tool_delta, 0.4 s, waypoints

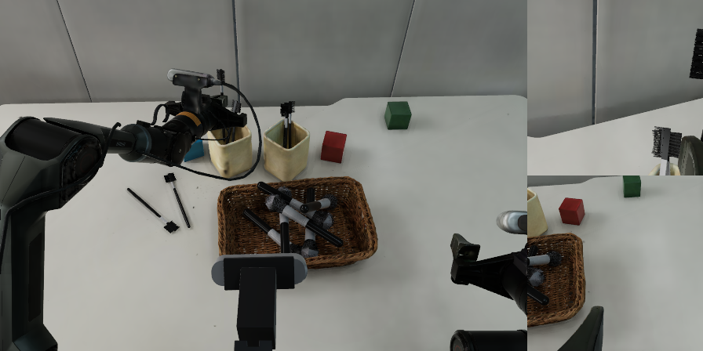R 310 546 356, 2 51 86, 100 5 -5, 101. L -86 645 769, 36 30 88, 93 -9 -35, 5. Camera 834, 0 75 66, 100 0 0

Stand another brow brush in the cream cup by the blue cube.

R500500500 L467497511499502500495
